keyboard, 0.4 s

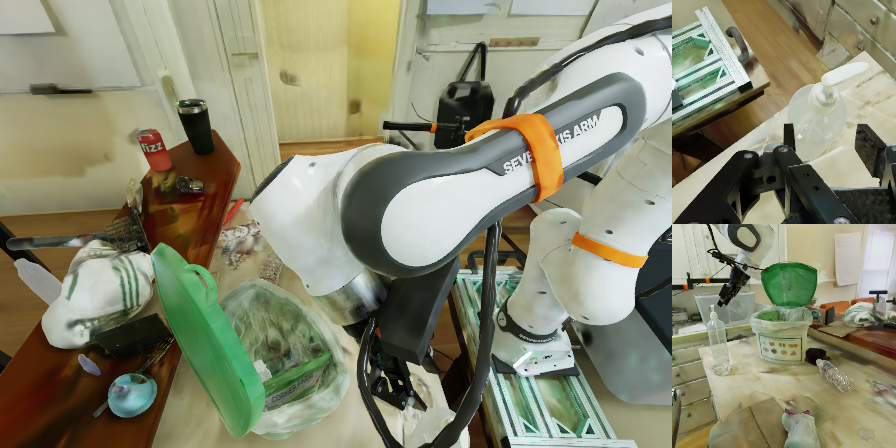R 121 450 157, 55 77 -31, -52 3 -85, 50. Camera 727, 0 68 73, 100 0 0

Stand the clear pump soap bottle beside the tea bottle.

> s1
